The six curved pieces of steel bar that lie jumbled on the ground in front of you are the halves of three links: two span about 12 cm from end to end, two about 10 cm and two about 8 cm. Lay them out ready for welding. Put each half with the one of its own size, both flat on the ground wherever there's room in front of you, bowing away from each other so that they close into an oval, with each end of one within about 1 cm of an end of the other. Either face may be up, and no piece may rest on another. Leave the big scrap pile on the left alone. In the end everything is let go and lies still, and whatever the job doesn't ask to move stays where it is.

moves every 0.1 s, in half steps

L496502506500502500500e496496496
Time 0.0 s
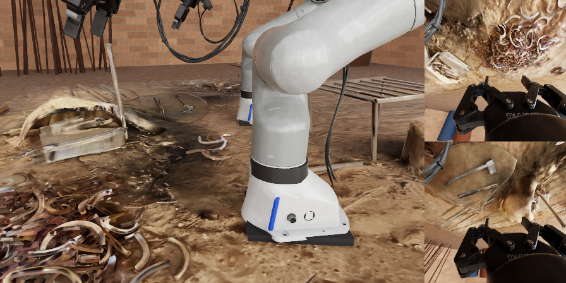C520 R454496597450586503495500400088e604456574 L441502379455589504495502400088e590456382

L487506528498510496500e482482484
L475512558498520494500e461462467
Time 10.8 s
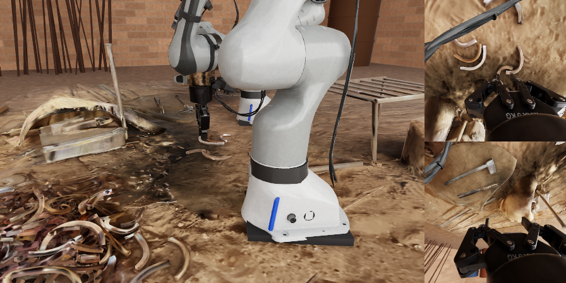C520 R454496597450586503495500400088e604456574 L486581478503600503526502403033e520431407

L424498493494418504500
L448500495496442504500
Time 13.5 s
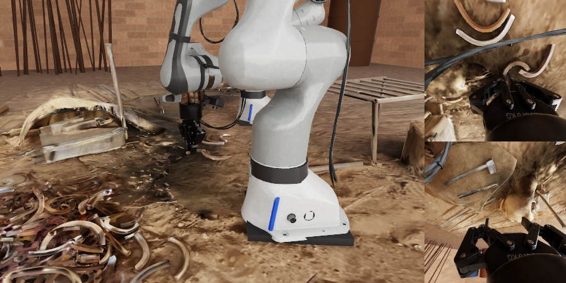C520 R454496597450586503495500400088e604456574 L479595479500600500561500421010e513438422

L500500500500500500490
L500500500500500500490
L506490504500500500490
L514480510
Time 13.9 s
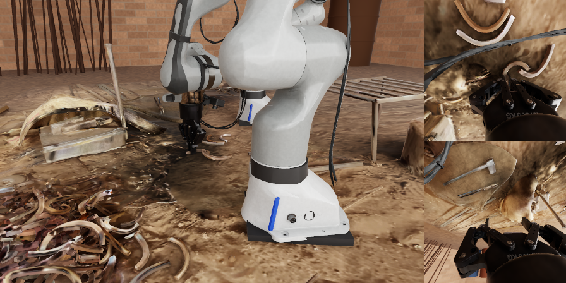C520 R454496597450586503495500400088e604456574 L479594479500600500561500421010e513437421

L522456516500508500490
L524442518500518500490
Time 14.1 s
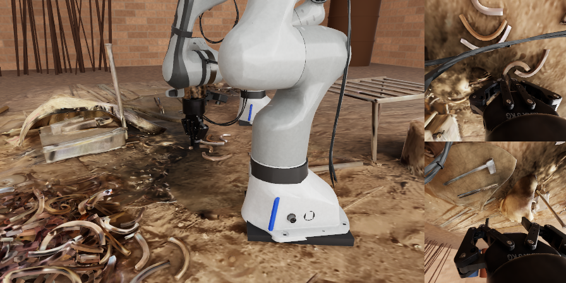C520 R454496597450586503495500400088e604456574 L482590482500600501558500418010e515436418

L543456539500550500490
L565480559500578500490
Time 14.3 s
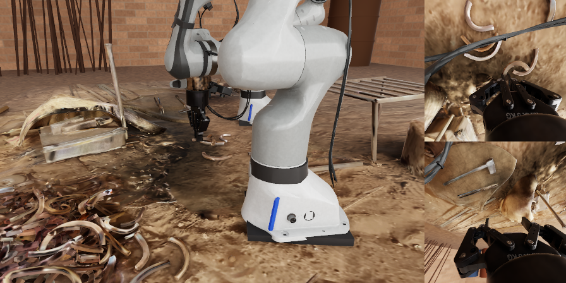C520 R454496597450586503495500400088e604456574 L487585486500600501537501407010e518434416

L583498578500586498490
L575498577500584498490
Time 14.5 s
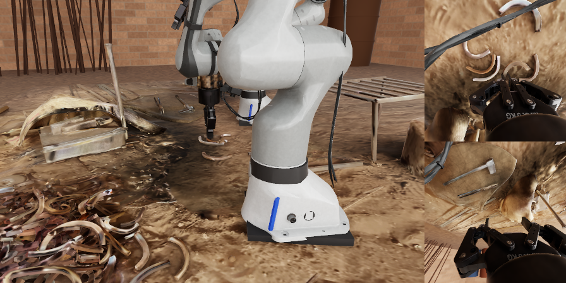C520 R454496597450586503495500400088e604456574 L496585494501600501506501400010e519435419

L565494569500584498490
L565498565500586500490
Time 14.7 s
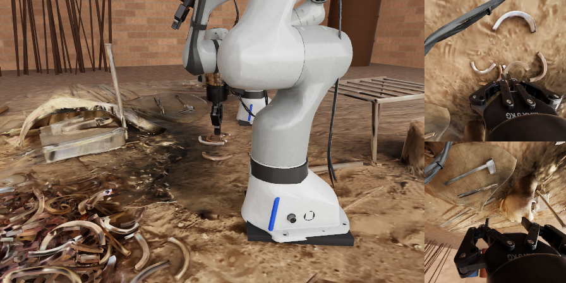C520 R454496597450586503495500400088e604456574 L503585501502600501473501404010e519437422

L563502563500586500490
L561504563500586498490
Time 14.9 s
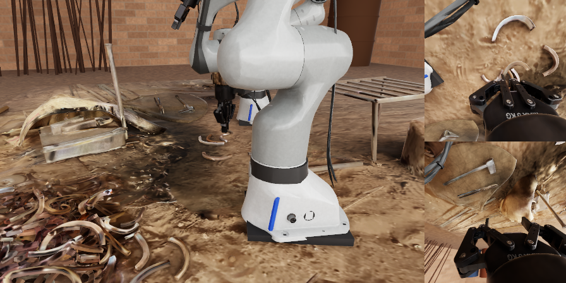C520 R454496597450586503495500400088e604456574 L510585508502600500444501417010e520438426

L555508559498566498490
L551512555498548500490
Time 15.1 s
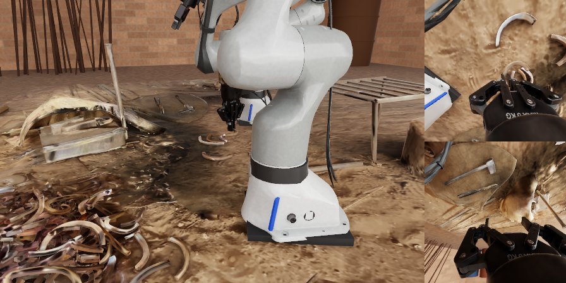C520 R454496597450586503495500400088e604456574 L515586514503600499427502432010e519441429

L535516539500526502490
L525516526500506500490
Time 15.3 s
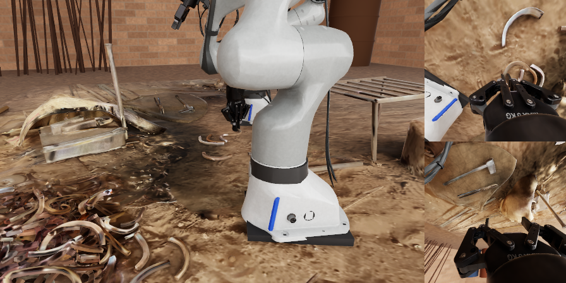C520 R454496597450586503495500400088e604456574 L520588518503600499422502437010e519443433

L506508510
L500500506
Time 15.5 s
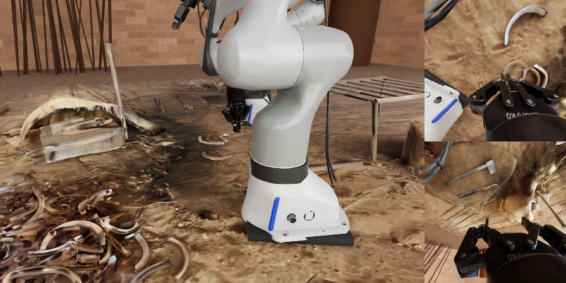C520 R454496597450586503495500400088e604456574 L520589519503600499422502437010e519444434

hold
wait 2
L498508500502500502490
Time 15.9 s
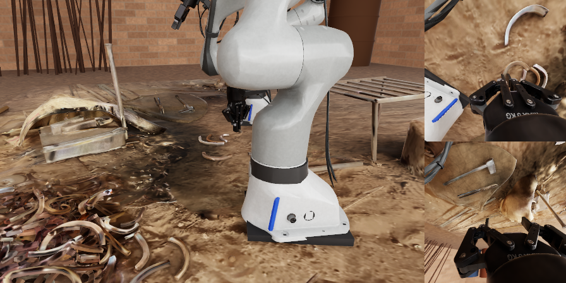C520 R454496597450586503495500400088e604456574 L520589519503600499422502437010e519444434

L496520500504502502490
L498528502
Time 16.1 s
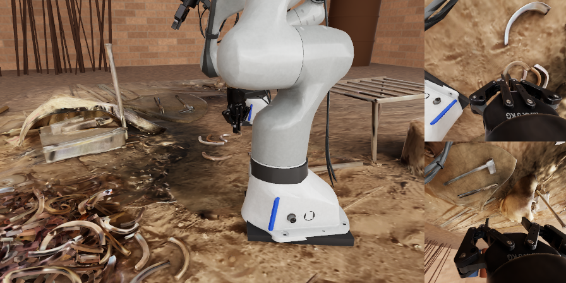C520 R454496597450586503495500400088e604456574 L520590519502600500422502438010e519444434

L498526502
L496516504
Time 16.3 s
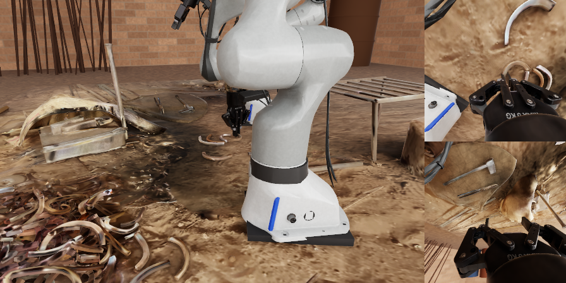C520 R454496597450586503495500400088e604456574 L520593518502600501422502438010e519445436

L496510504
L494508504
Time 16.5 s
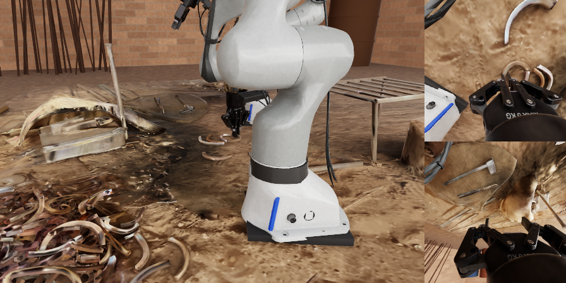C520 R454496597450586503495500400088e604456574 L519594519502600501422502438010e519446437

L494506504
L496504504
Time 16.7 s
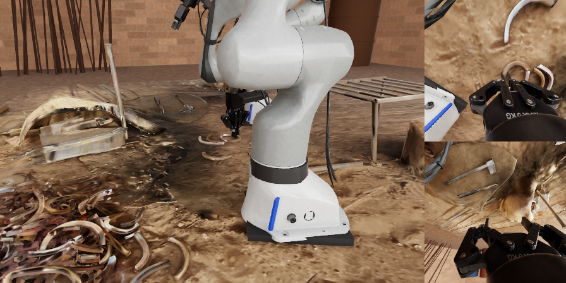C520 R454496597450586503495500400088e604456574 L519594519502600501422502438010e518446437

L496504504
L498502502
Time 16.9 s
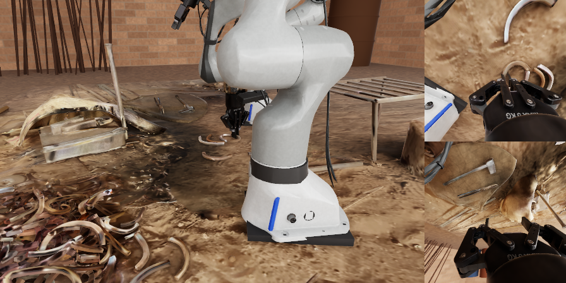C520 R454496597450586503495500400088e604456574 L518595519502600500422502438010e518446437

hold
L500500502
L502500502
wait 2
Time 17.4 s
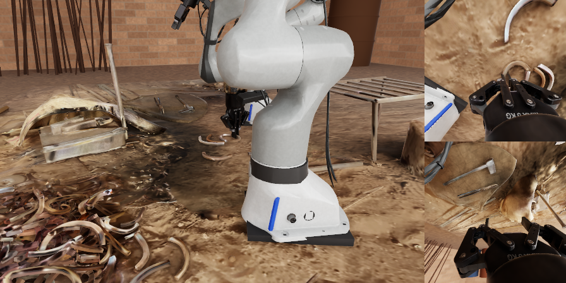C520 R454496597450586503495500400088e604456574 L519595519502600501422502438010e518446437

L500502500500500500516
L500500500500500500516
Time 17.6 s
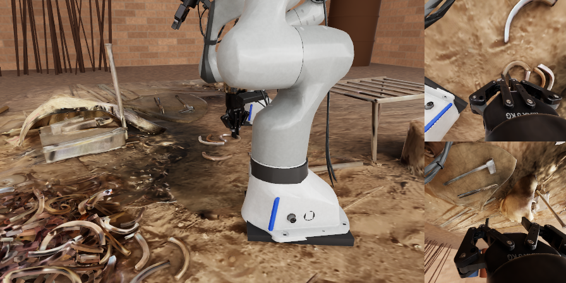C520 R454496597450586503495500400088e604456574 L519595519502600501422502438015e518446438

L500500500500500500516
L500500500500500500507
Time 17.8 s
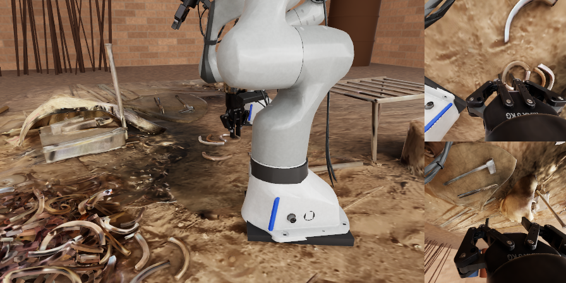C520 R454496597450586503495500400088e604456574 L519595519502600501422502438027e518446438

hold
hold
L500480500
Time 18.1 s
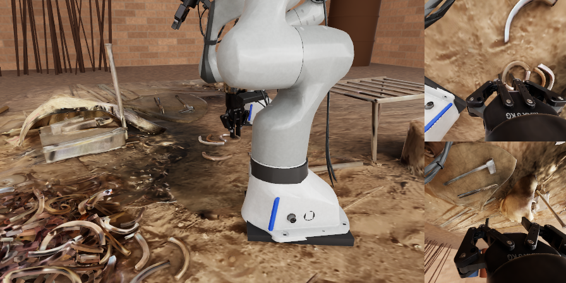C520 R454496597450586503495500400088e604456574 L519595519502600501422502438027e518446438

L500462500
L486450496500470500500
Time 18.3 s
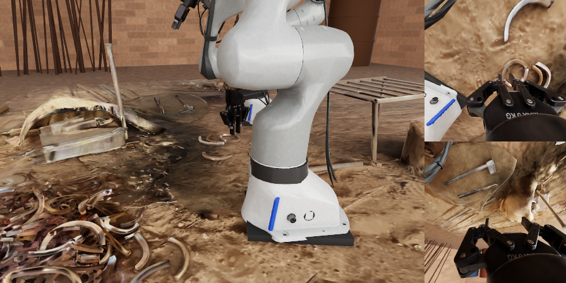C520 R454496597450586503495500400088e604456574 L518590520502600501425502434027e519444435

L476456492500440500500
L464472489498418502500
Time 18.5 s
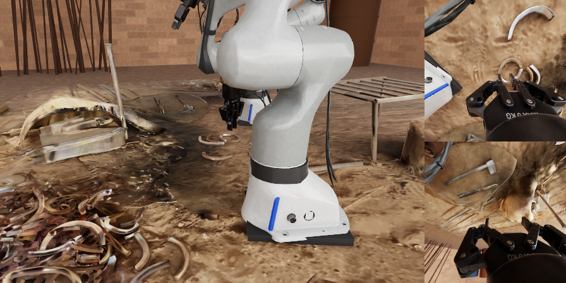C520 R454496597450586503495500400088e604456574 L514586519501600502444502417027e520442432

L464480491498410500500
L462484493498408500505
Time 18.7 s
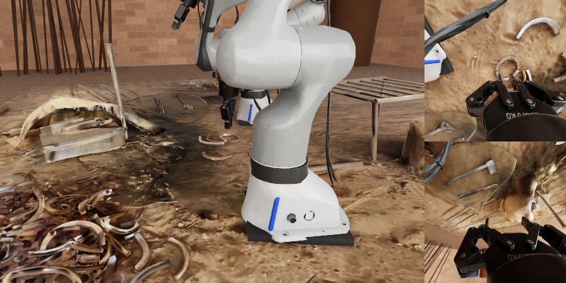C520 R454496597450586503495500400088e604456574 L510584518501600502476502403027e521441431

L458486493500406500505
L462486493498406500500
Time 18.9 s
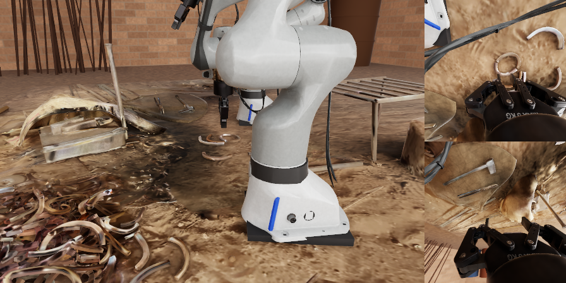C520 R454496597450586503495500400088e604456574 L506583517500600502511502401032e522441430

L462486495498406500500
L460490493498406500500
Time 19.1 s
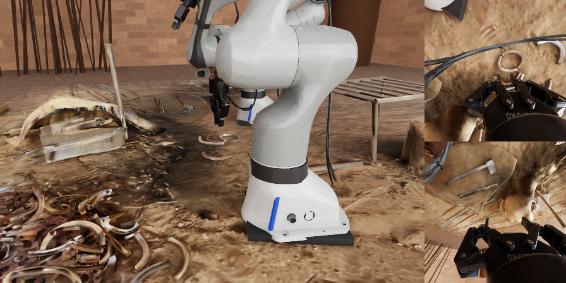C520 R454496597450586503495500400088e604456574 L501582517500600501545501411032e522440430

L460492493498406500500
L464496493498412500500
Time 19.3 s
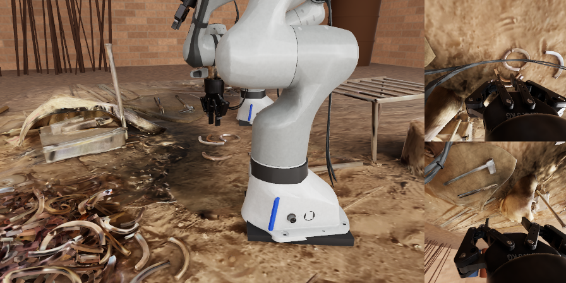C520 R454496597450586503495500400088e604456574 L498581516500600501567501426032e522440430

L466494497498416500500
L476498498500438500500
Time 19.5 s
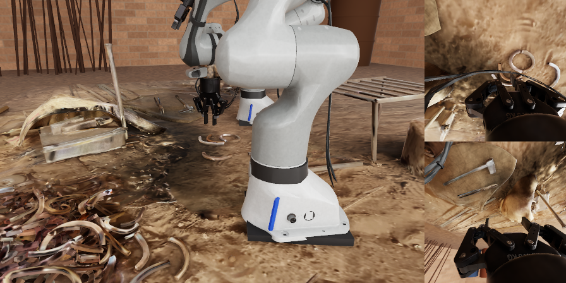C520 R454496597450586503495500400088e604456574 L493581516500600500589501455032e523441430

L486500498500462500500
L496500498500482498500
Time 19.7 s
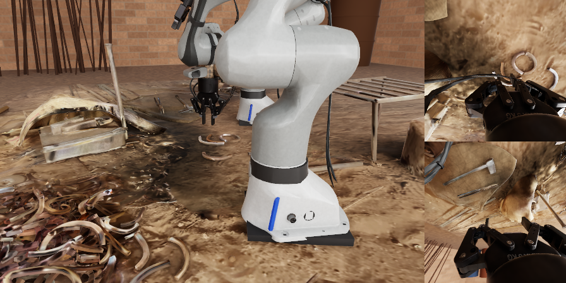C520 R454496597450586503495500400088e604456574 L492580515500600500593500464032e523441430

hold
hold
